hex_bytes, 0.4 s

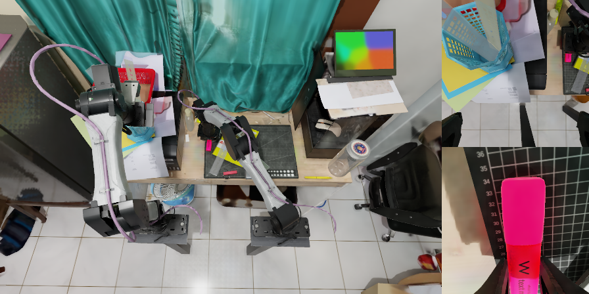R -42 1064 585, 1 100 -2, 100 -1 -8, 22. L -258 645 434, 0 89 46, 100 1 0, 90. Camera 1081, 1 89 46, 100 -1 0

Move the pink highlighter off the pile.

8068047FF800800800D0F800800800800800800000
